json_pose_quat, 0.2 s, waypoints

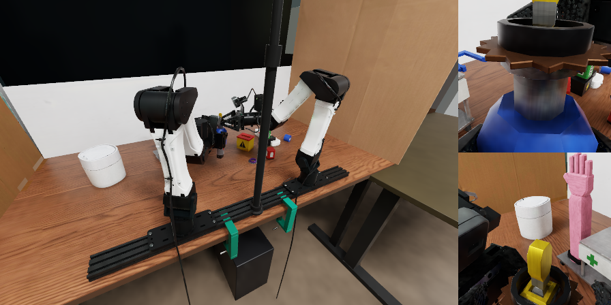R 301 -13 239, 32 95 -3, 94 -32 -10, 65. L 299 -2 184, 65 -75 -10, -75 -66 1, 54. Camera -386 284 528, 77 -37 -51, -43 -90 0
{"right": {"position": [0.301, -0.013, 0.239], "rotation": [0.434, -0.605, -0.388, -0.543], "gripper": 0.065}, "left": {"position": [0.299, -0.002, 0.184], "rotation": [0.281, 0.678, -0.304, 0.607], "gripper": 0.054}}

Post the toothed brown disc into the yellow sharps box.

{"right": {"position": [0.301, -0.013, 0.238], "rotation": [0.433, -0.604, -0.389, -0.544], "gripper": 0.037}, "left": {"position": [0.298, -0.002, 0.184], "gripper": 0.041}}
